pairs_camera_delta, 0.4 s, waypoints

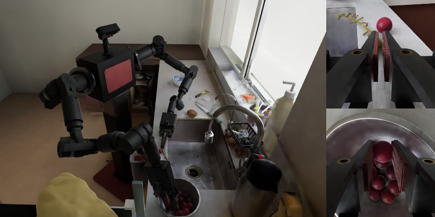R 32 393 783, 26 89 37, -87 5 50, 21. L -1 208 1125, -21 76 -62, -98 -12 18, 4. Camera 824, 0 -82 -57

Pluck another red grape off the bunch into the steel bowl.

R: position x=+1 y=-1 z=+1 rotation rx=+0.1 ry=-0.6 rz=-0.3 grip=+12 | L: position x=+0 y=+0 z=+0 rotation rx=-0.2 ry=+0.0 rz=+0.0 grip=-4
